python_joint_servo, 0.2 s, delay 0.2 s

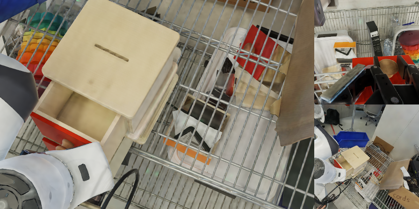R joints 55 35 -49 -145 108 152 -92, 440 -30 59, 29 12 -95, -4 99 11, 33. Camera 328 -244 888, 32 16 -93, 46 -89 0
arm.servo_j([0.953, 0.604, -0.852, -2.528, 1.887, 2.647, -1.602])
arm.gripper.move(0.033)

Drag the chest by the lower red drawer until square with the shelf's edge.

arm.servo_j([0.963, 0.604, -0.854, -2.545, 1.917, 2.655, -1.631])
arm.gripper.move(0.056)
